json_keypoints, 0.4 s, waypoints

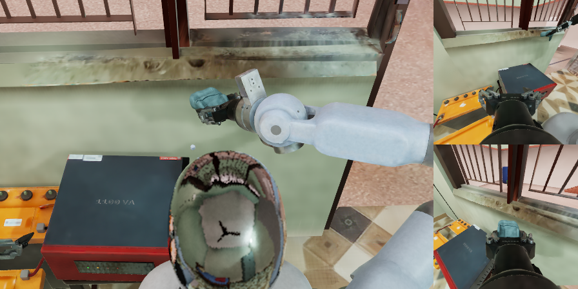R 545 10 867, 69 42 -59, 53 -85 1, 72. L 297 446 760, 76 -31 -58, -39 -92 -2, 103. Camera -257 18 1710, 63 -2 -78, -3 -100 0
{"right": {"points": [461.9, -41.1, 937.2, 520.6, 48.6, 866.3, 568.9, -29.4, 867.1]}, "left": {"points": [206.6, 482.7, 829.3, 273.2, 388.8, 759.0, 321.7, 502.3, 761.5]}}

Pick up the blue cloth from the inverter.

{"right": {"points": [403.5, -50.6, 786.3, 437.2, 53.8, 721.9, 501.6, -1.2, 722.1]}}
